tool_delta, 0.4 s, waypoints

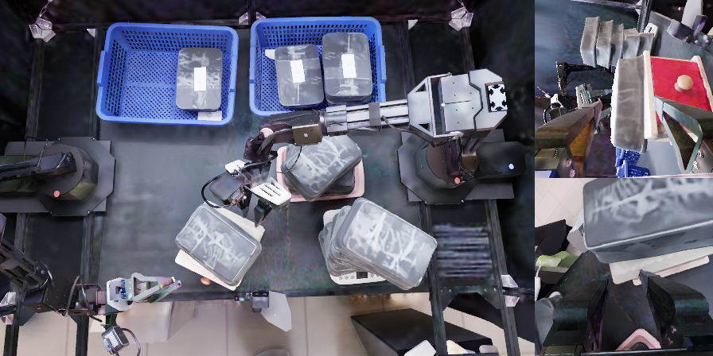R -31 800 73, -20 71 -68, -72 37 59, 30. L -195 806 -63, 99 3 13, -1 99 -15, 59. Camera 952, 1 98 20, 100 -1 0

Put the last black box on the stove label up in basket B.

R500500500500500500499 L505511531503499517501
